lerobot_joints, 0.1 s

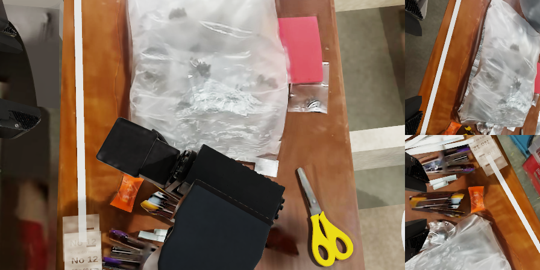R joints -22 -7 61 -99 63 83 82, 329 11 53, 7 18 -98, 94 -34 0, 41. L joints -24 48 -34 -98 6 42 -54, 463 227 91, 22 -47 -85, -91 -42 0, 82. Camera 187 -21 917, 27 3 -96, 11 -99 0
{"right_j1.pos": -21.5, "right_j2.pos": -6.9, "right_j3.pos": 60.9, "right_j4.pos": -99.4, "right_j5.pos": 62.7, "right_j6.pos": 83.4, "right_j7.pos": 81.7, "right_grip.pos": 50, "left_j1.pos": -23.8, "left_j2.pos": 47.6, "left_j3.pos": -34.1, "left_j4.pos": -98.1, "left_j5.pos": 6.3, "left_j6.pos": 42.1, "left_j7.pos": -53.6, "left_grip.pos": 100}

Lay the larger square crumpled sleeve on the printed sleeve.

{"right_j1.pos": -21.3, "right_j2.pos": -7.2, "right_j3.pos": 60.4, "right_j4.pos": -99.5, "right_j5.pos": 62.4, "right_j6.pos": 82.7, "right_j7.pos": 81.6, "right_grip.pos": 52, "left_j1.pos": -23.8, "left_j2.pos": 47.6, "left_j3.pos": -34.1, "left_j4.pos": -98.1, "left_j5.pos": 6.3, "left_j6.pos": 42.1, "left_j7.pos": -53.6, "left_grip.pos": 100}
